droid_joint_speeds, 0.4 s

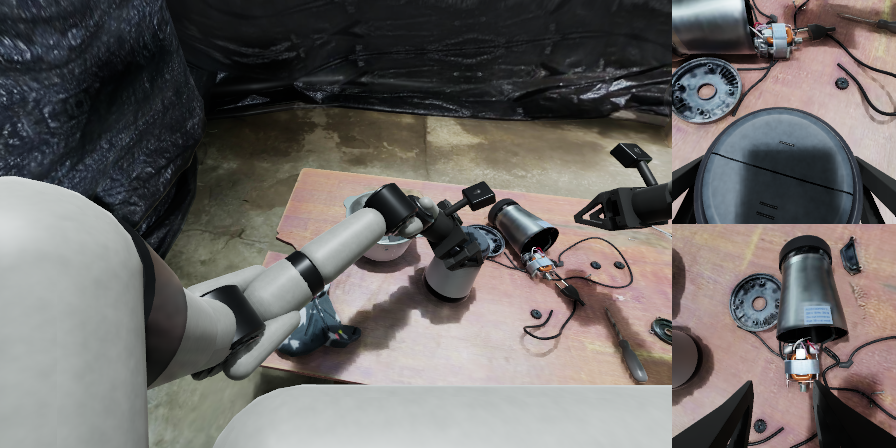R joints 6 69 23 -110 56 62 -31, 508 -420 197, 52 29 -81, 25 -95 -19, 38. L joints -20 3 -46 -92 -3 42 -42, 490 -203 135, 8 -77 -64, -99 -15 6, 87. Torso joints 595. Base. Camera 64 59 636, 70 0 -72, 0 -100 1

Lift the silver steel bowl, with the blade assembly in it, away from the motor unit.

[0.01, 0.00, 0.00, 0.00, 0.01, -0.01, 0.00, 0.58, -0.01, -0.11, 0.01, 0.17, -0.05, -0.08, -0.01, 0.49, 0.000, 0.000, 0.000, 0.000]
